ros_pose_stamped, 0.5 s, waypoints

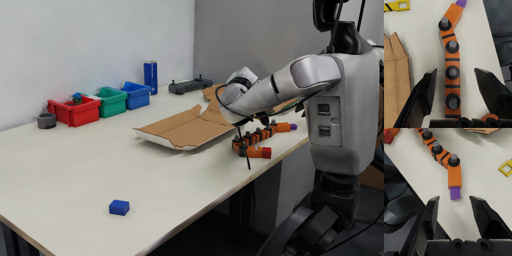R 180 -242 65, 44 54 -71, 76 -65 -2, 46. L 242 -70 66, -12 -63 -77, -98 17 1, 54. Camera -319 966 478, 58 -73 -35, -78 -62 0
right_pose: {position: {x: 0.1805, y: -0.2420, z: 0.0646}, orientation: {x: -0.841, y: -0.386, z: -0.341, w: 0.166}}
right_gripper: {position: 0.0456}
left_pose: {position: {x: 0.2418, y: -0.0698, z: 0.0656}, orientation: {x: 0.606, y: -0.719, z: 0.214, w: 0.264}}
left_gripper: {position: 0.0537}

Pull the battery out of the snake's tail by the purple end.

right_pose: {position: {x: 0.1921, y: -0.2319, z: 0.0134}, orientation: {x: -0.840, y: -0.388, z: -0.342, w: 0.164}}
right_gripper: {position: 0.0453}
left_pose: {position: {x: 0.2412, y: -0.0940, z: 0.0159}, orientation: {x: 0.609, y: -0.717, z: 0.218, w: 0.259}}
left_gripper: {position: 0.0539}
